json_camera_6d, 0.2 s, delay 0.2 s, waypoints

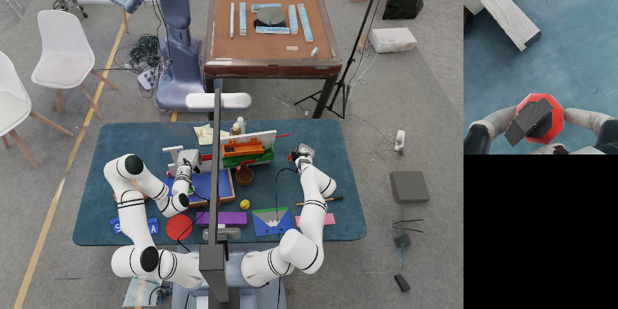R 316 18 1419, -52 35 78, 47 -64 60, 44, tips 1 91 130, -12 129 152, -15 79 83, -30 81 74, -49 81 77. L -133 52 1179, 54 33 78, -11 -89 45, 17, tips 3 95 117, 26 113 143, 27 71 84, 38 80 72, 51 86 60. Camera 1290, 0 -52 -85
{"right": {"position": [0.316, 0.018, 1.419], "rotation": [-0.712, -0.682, -0.166, 0.473, -0.641, 0.605], "gripper": 0.044, "thumb": [0.001, 0.091, 0.130], "index": [-0.012, 0.129, 0.152], "middle": [-0.015, 0.079, 0.083], "ring": [-0.030, 0.081, 0.074], "little": [-0.049, 0.081, 0.077]}, "left": {"position": [-0.133, 0.052, 1.179], "rotation": [-0.836, 0.325, 0.442, -0.109, -0.888, 0.447], "gripper": 0.017, "thumb": [0.003, 0.095, 0.117], "index": [0.026, 0.113, 0.143], "middle": [0.027, 0.071, 0.084], "ring": [0.038, 0.080, 0.072], "little": [0.051, 0.086, 0.060]}}

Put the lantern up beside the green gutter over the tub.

{"right": {"position": [0.299, -0.038, 1.359], "rotation": [-0.624, -0.774, -0.107, 0.604, -0.565, 0.562], "gripper": 0.000, "thumb": [0.001, 0.091, 0.130], "index": [-0.012, 0.129, 0.152], "middle": [-0.015, 0.079, 0.083], "ring": [-0.030, 0.081, 0.074], "little": [-0.049, 0.081, 0.077]}, "left": {"position": [-0.133, 0.052, 1.179], "rotation": [-0.835, 0.330, 0.439, -0.121, -0.890, 0.439], "gripper": 0.023, "thumb": [0.002, 0.095, 0.117], "index": [0.026, 0.112, 0.142], "middle": [0.027, 0.071, 0.084], "ring": [0.038, 0.080, 0.072], "little": [0.051, 0.086, 0.060]}}
